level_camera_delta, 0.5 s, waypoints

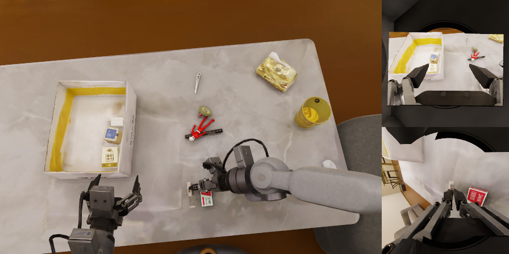R 2 908 65, -66 75 -5, 74 66 14, 10. L -191 726 84, 3 58 81, 100 0 -4, 98. Camera 955, 0 96 29, 100 0 0

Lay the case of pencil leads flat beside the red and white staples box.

R498518498492504506490
